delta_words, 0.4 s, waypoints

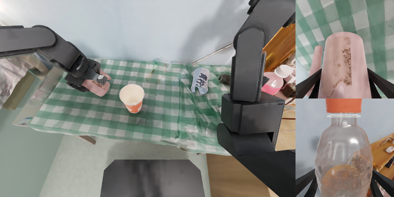R 353 151 392, 68 12 72, 73 0 -68, 80. L -228 428 326, 6 98 20, -43 21 -88, 74. Base. Camera 521, 0 87 50, 100 0 0

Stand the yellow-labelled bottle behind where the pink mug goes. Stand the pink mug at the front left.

R right 4 up 3 near 13 tipaway 1 ccw 17 close 5 L left 15 up 7 near 11 tipaway 7 cw 6 tipleft 14 close 6
